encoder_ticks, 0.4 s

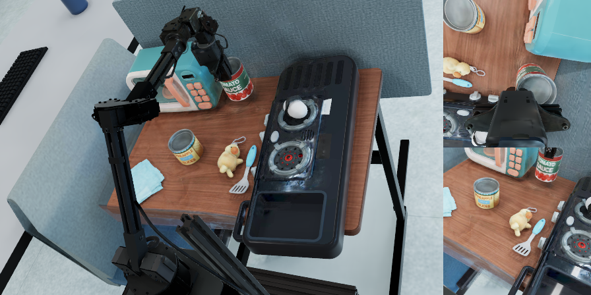R joints 1 37 -33 2 84 -105, 446 10 128, 2 2 -100, 96 26 3, 5. Camera -172 -512 743, 48 52 -71, 34 -85 -40
2054,2463,1671,2074,3003,850,5

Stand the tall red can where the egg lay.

2056,2312,1891,2065,2941,829,0
